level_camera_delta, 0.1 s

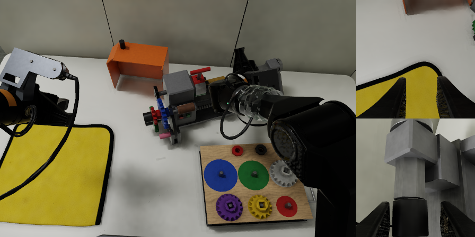R 212 598 500, 51 51 69, 23 70 -68, 39. L -247 463 312, 22 77 60, 93 2 -37, 22. Camera 708, 0 86 51, 100 0 0

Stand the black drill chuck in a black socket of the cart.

R497498503501499500501 L489516494492495501499
